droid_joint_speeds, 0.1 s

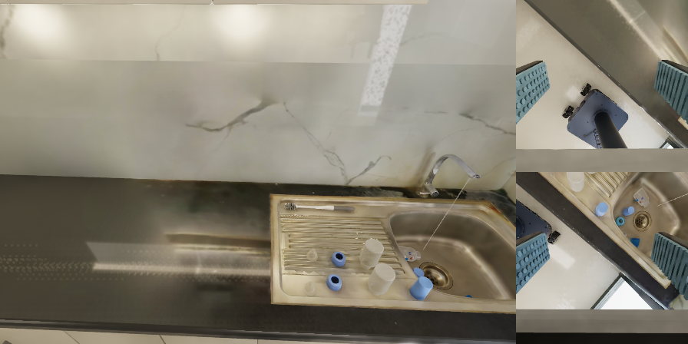R joints 49 -9 -114 101 120 -21, 346 -495 404, 29 3 -96, 61 -77 17, 84. L joints -51 -9 -114 80 -123 120, 349 502 399, 28 0 -96, 64 -75 18, 84. Torso joints 378. Base. Head 0 37. Camera 103 2 724, 80 0 -61, 0 -100 0

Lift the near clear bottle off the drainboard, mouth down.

[0.00, 0.00, 0.00, 0.00, 0.00, 0.00, 0.00, 0.00, 0.00, 0.00, 0.00, 0.00, 0.00, 0.00, 0.000, 0.048, 0.015, 0.00, 0.00, 0.00]
